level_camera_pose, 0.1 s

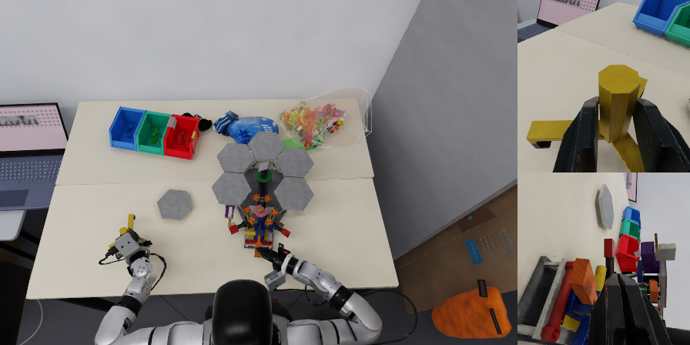R 16 984 260, -84 26 47, -14 -95 28, 0. L -400 1002 317, -56 26 79, 81 -4 59, 22. Camera 1102, 1 88 47, 100 -1 0
R504746315416526547486405528000 L400751329444526579581496559022

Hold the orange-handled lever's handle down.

L404749334446524581583497556000
